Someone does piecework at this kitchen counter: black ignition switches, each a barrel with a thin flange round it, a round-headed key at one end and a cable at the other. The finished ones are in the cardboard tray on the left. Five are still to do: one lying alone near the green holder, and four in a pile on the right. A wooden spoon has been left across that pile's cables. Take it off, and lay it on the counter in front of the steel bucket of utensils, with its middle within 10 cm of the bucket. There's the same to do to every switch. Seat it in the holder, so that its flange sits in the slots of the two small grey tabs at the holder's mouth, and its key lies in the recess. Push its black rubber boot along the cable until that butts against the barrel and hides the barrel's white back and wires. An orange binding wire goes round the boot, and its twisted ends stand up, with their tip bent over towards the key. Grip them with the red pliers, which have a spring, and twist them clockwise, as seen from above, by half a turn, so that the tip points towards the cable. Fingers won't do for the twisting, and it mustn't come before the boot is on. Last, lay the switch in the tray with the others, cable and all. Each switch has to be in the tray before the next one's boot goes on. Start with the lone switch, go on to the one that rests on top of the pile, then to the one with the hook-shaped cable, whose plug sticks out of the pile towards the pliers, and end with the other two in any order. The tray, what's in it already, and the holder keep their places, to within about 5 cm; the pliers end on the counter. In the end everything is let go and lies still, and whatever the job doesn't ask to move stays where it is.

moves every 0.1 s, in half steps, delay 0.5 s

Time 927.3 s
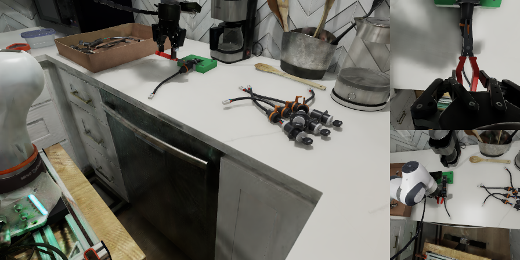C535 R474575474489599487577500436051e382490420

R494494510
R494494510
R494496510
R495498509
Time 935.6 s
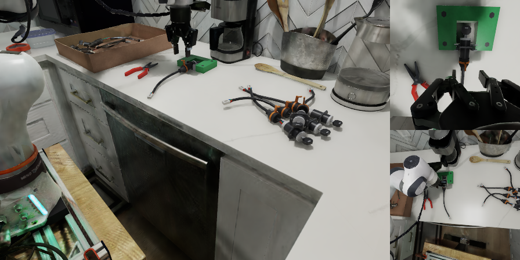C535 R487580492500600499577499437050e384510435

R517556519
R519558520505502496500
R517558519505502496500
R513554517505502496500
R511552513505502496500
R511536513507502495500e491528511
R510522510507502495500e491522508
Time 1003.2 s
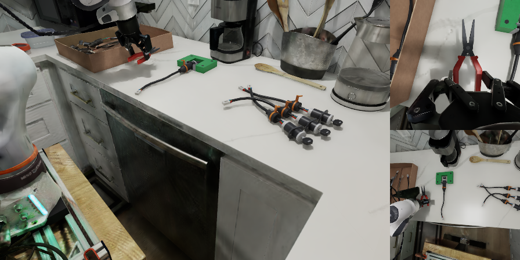C535 R446584495514593533588504453063e337511411

R519524483499498490500e498506503
R518514485498498492500
R515508486499496493521
R515504486499496493521
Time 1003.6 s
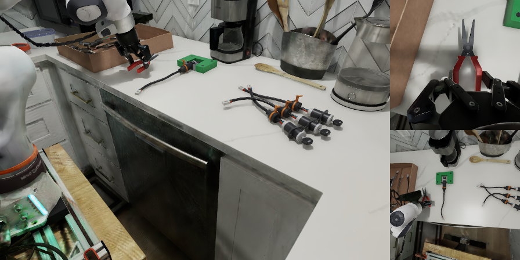C535 R445592495515592536589504454063e335513410

R515504486499496493518
R515504486499496493509
R511482485
R507458488
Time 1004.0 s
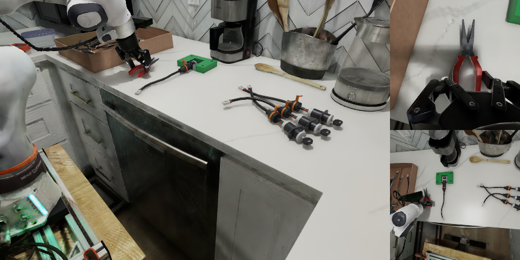C535 R445595495516592536589502454070e335514411

R525428493492502502500
R542406491485506506500
R563422494479512513467
R580448497476516518467
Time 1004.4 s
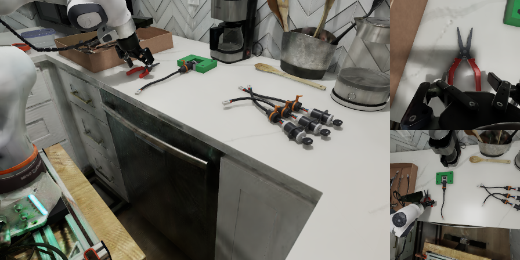C535 R447594494518592536589500455084e335514411

R586472498475518520470e609462571
R590482500474520522480e621464571
R585488504473520524489
R578490508473518524500
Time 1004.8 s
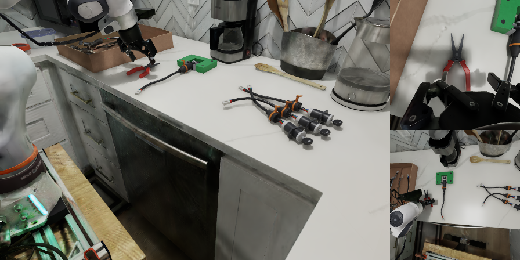C535 R453584493520593532589497454081e339512413

R569490507475516520500
R558490507478516519500
R544490507479514516500
R532492504482512515500
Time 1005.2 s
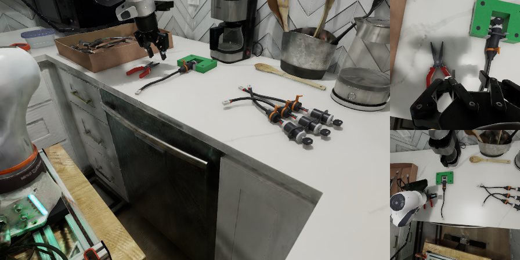C535 R468581491515597520585498447050e352510423

R521494503483512513500
R506496501487510511500
R501496498487508511500
R498496496488508509500
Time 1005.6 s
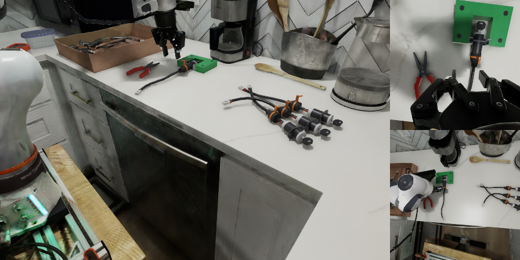C535 R480580491509599511582499442050e367509430

R500496496487508511500
R503496495487510511500
R506498494487510511500e538508510
R504498493488510509500e535510511
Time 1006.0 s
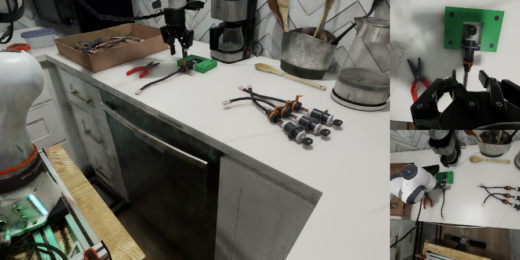C535 R485580492506600507580500440050e375509433

R498498492489508507500
R493502492488508505500
R490506494488508505500
R488508493488508505500
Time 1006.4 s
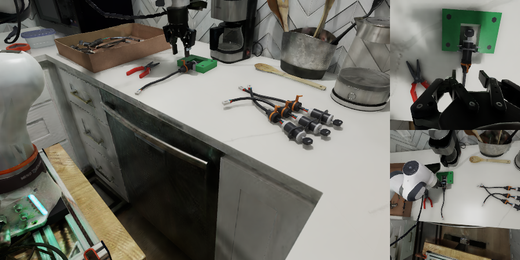C535 R487580493504600505580500439050e379510434

R489508491488508505500
R490508490489506503500
R494508490490506501500
R498506492493504501500
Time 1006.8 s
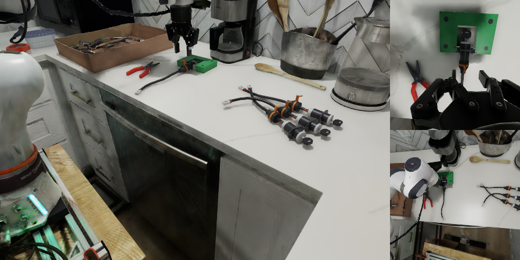C535 R488578493502600505579501439050e382510435

R500504496
hold
hold
hold
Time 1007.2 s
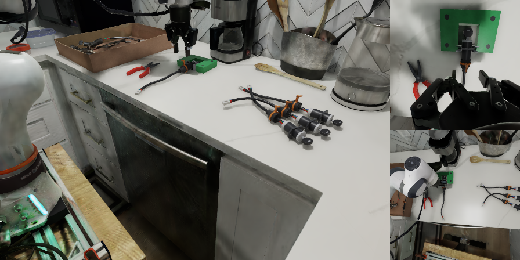C535 R487579492500600502578501437050e382510435

hold
hold
R505520507
R512542516500502500500
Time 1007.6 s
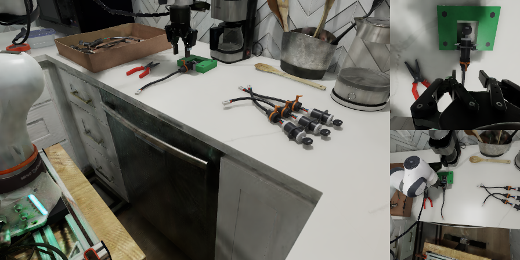C535 R487580492500600500577499436050e383511436

R515562518
R520574518
R518574517
R514570515505502496500
R512546516506502497500
R511526513507500495500
R509510512507500495500
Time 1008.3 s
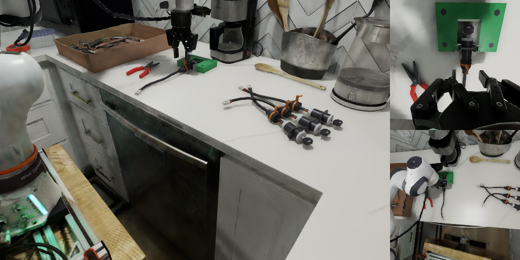C535 R488586492499600498577500436050e384513437

R507502511508500498500
R507502511508500498500
R506502510508500498500
R505502507506500497460
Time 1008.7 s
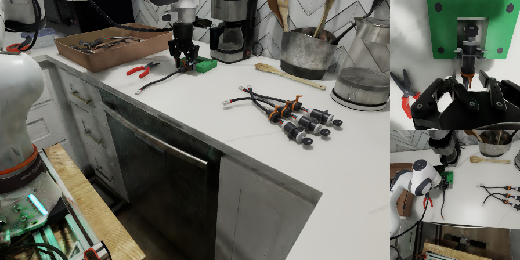C535 R488595493499600496577498436050e385517438

R503504502504500498460
R501504498503500499460
R498504496500498500462
R498504496500498500469
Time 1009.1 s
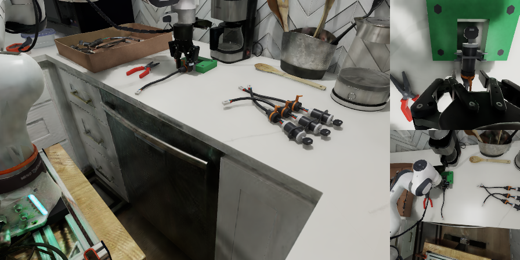C535 R489595494500600498576499435050e385517439

R498504496500498500469
R498504496500498500469
R498502496
R498502496
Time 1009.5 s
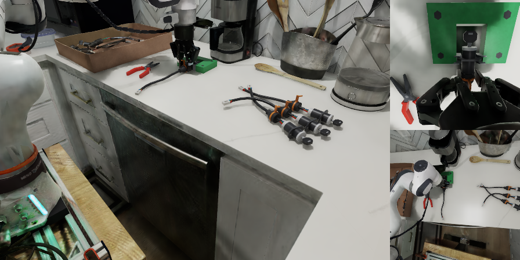C535 R490595495500600500576500435031e385517439

R498504496
R498504496
R498482499
R500460500
R502430501
R501404503
R497368505
R494340506499496502490
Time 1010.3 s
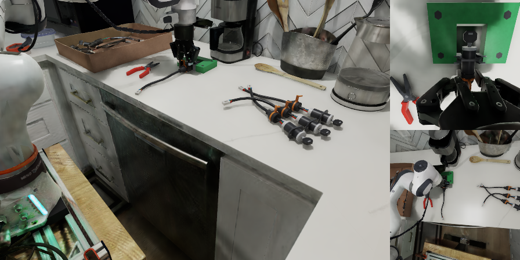C535 R490595495501600500576500435031e385517438

R473344512498482503490
R449360513497468505490
R431402516497456505490
R422434516495448504490
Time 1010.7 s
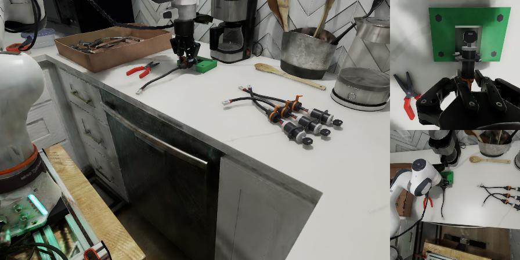C535 R491587494502600500576499435031e385515437

R419458514494446503490
R419468509494444503490
R422470504494444503490
R423468502495444502490
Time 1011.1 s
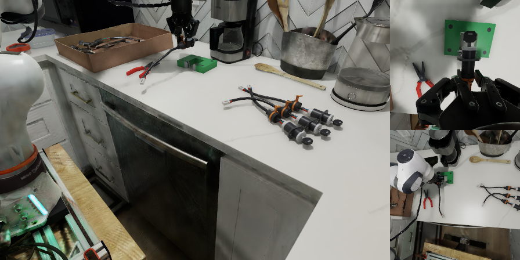C535 R487569498502600503584500446031e384509435

R426466502496444502490
R425466503496444502490
R426466504496444502490
R428466505497444501490e474454460
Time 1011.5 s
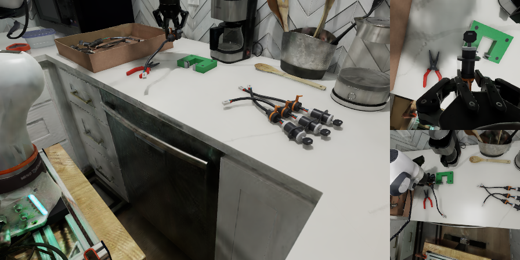C535 R475566503502600502596499472031e379506432

R431466505497444501490e478454458
R430466506499444502490
R430470511500442504490
R431472512500442504490
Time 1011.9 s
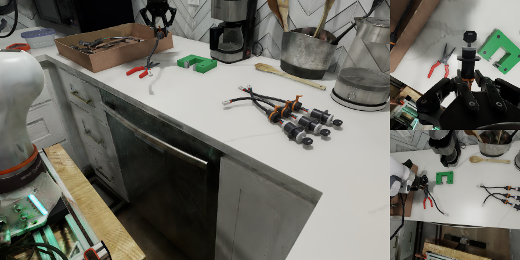C535 R464564506501600501600499500031e373504429

R435474514498442503490
R438476513499442502490
R439476514499442502490
R443478516499444502490
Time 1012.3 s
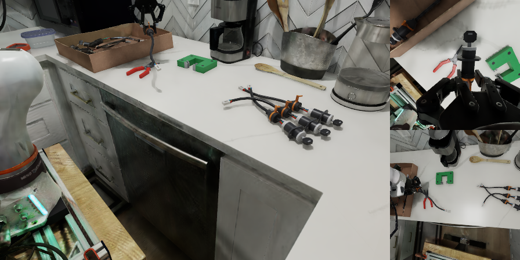C535 R452562510501600501595498532031e367501425

R447480516499444502490
R452480516497442501490
R453480517497442501490e519462474
R455478518497442501490e523462476
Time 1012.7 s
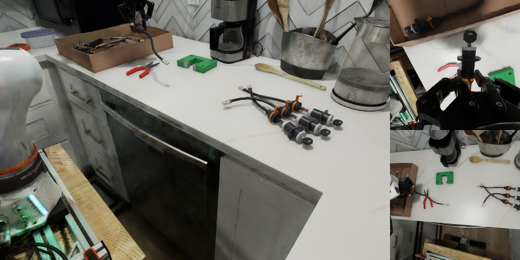C535 R442561513501600501581499558031e364498422

R456476521499442502490
R455472523499442502490
R458472522499442502490
R458474522500442500490
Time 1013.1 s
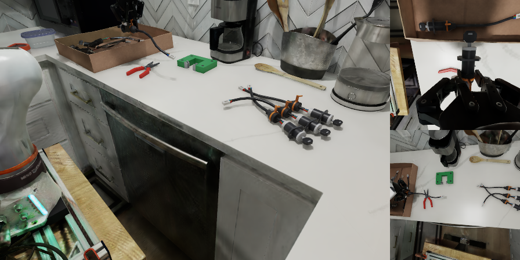C535 R435562516501600501564499577031e363497420

R459474523498442499490
R459476523498442499490
R459476523498442499490
R462474522498442499490
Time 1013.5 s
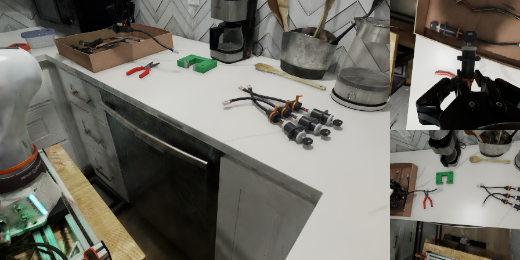C535 R428562520500600501539499592031e363495418

R464474523498442499490
R467474522498444499490e529478493
R468474523499444497490e531480494
R468474523499442497490
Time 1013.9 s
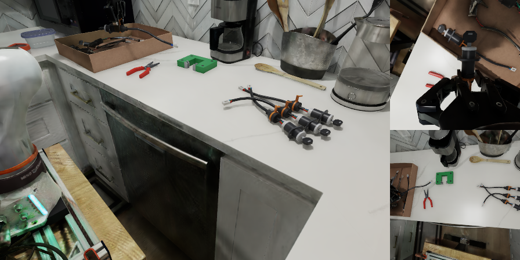C535 R420563524499600501511499599031e364494418

R468472523500442500490
R467472525498442499490
R470474524499444497490
R470478524499444497490
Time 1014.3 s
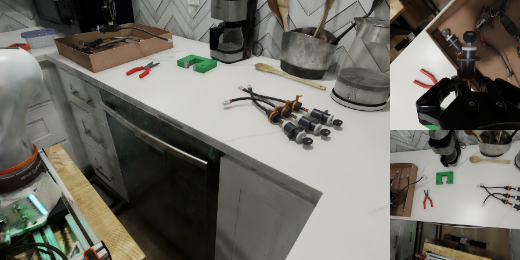C535 R413563528499600500482500598031e364494418

R472502525499444497490
R474524526499444497490
R487550518498458495490
R503566511498474495490
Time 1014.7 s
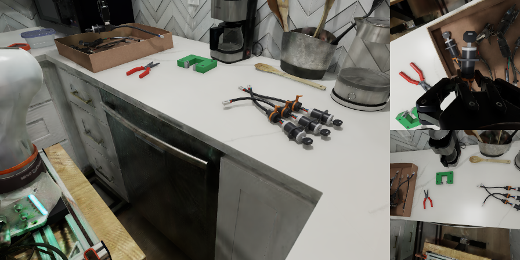C535 R405563532498600500454499589031e366493418

R515578506498486492490e506512515
R520560502498492492490e507508511
R521556500498494495490
R521546500498496495490
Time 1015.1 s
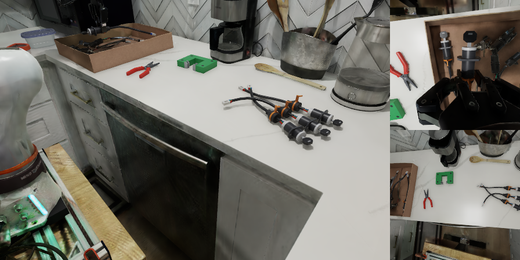C535 R398568536496600501432497573031e366495419

R519542499
R516538500
R515530502
R513522501
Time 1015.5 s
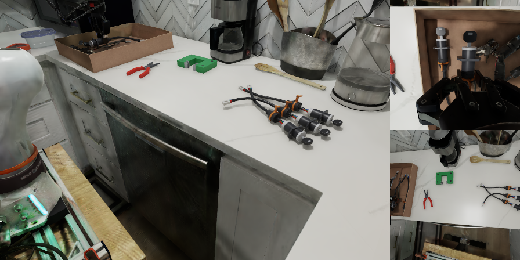C535 R398582537497600500428498569031e366497421

R512516502
R511514504
R510512503
R508514502
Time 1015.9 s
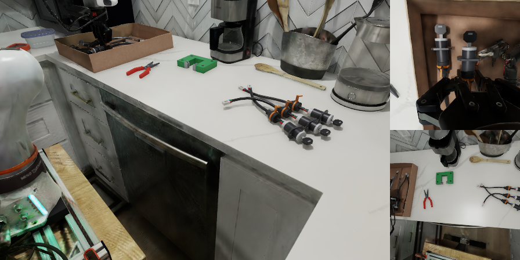C535 R398589536499600500427499569031e365498422

R508514502
R509510505
R509504505
R509498505
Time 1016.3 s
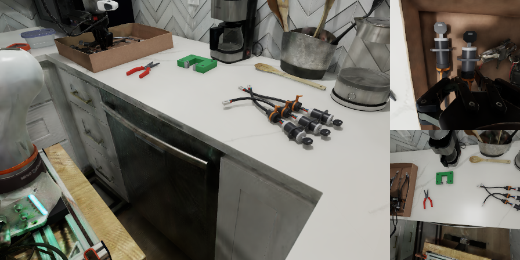C535 R399591536499600500427500569031e365499423

R510494506
R510494506
R510494506
R509494505
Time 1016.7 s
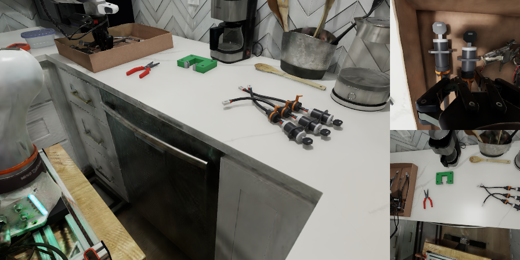C535 R398594535499600500427500569031e364500423

R506494506
R502494505
R500494504
hold
hold
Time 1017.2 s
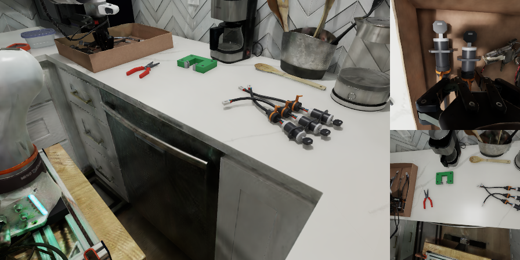C535 R399594535499600500427500569031e364500423

hold
R500502496
R500502496
R500500496
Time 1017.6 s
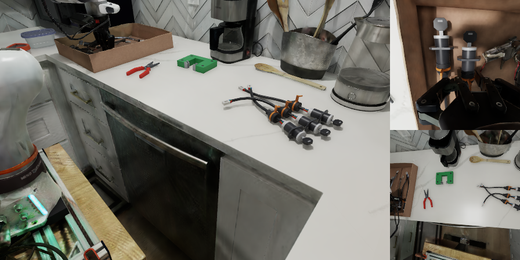C535 R400593537499600500427499568031e365500423

R500500496
hold
hold
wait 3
R503498499498500499514
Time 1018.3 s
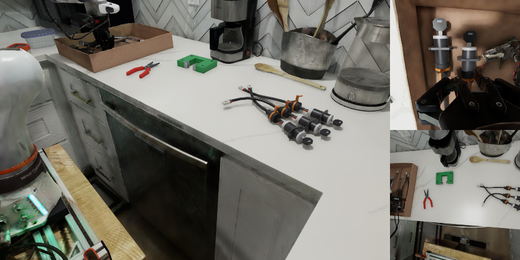C535 R399593536499600500427499568031e365500423

R503498499500500500511
R502498501500502500511
R502500501500502500505
R501476498
R501452498
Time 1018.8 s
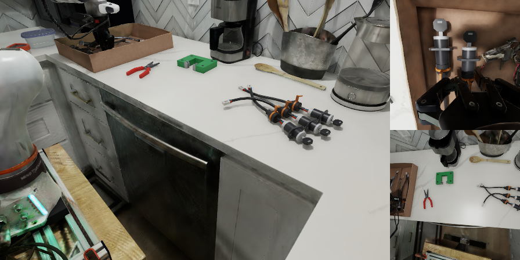C535 R399593536499600500427500568031e365500423

R501410498
R500376496
R522368481501496503500
R546372464501490503500
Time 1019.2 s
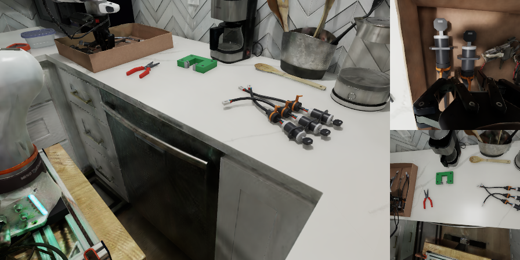C535 R400593536499600500427500568042e365500423

R565414450500486504500e544434454
R573454445502482505500e543440456
R573486440501478507500
R545504452501482507500
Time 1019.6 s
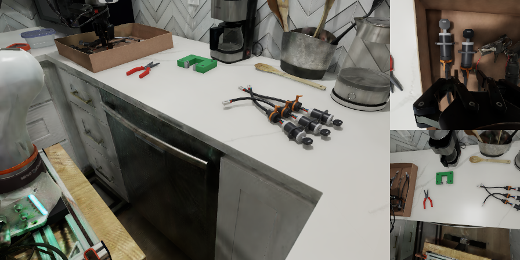C535 R402579537501600499426501567042e367497422

R545508457503482506500
R550508457504480505500
R563508453504478505500
R547506462505482507500
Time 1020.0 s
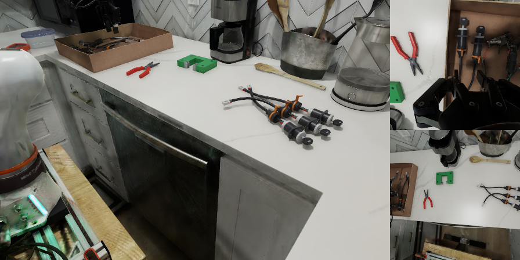C535 R415567531502600498423503563042e372491418

R550504460505482507500
R556504458506480506500
R565504454506478506500
R546506464506482506500e536466465
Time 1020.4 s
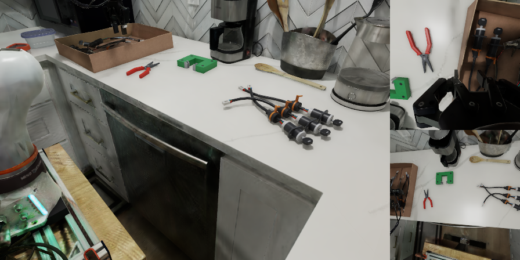C535 R424567525502600497418504557042e376487416

R549506461506480506500e539468464
R552506461506478506500
R559506457506476506500
R539506467506482506500
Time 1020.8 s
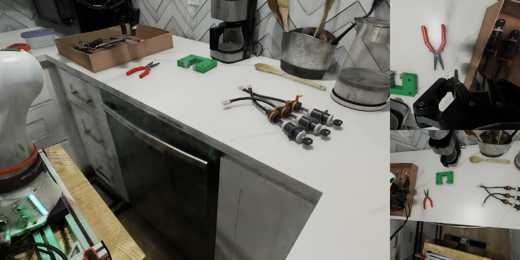C535 R434567520502600497414503551042e380485414

R542506466506482506500
R545508466507478504500
R558508459507476504500
R541508468507480504500
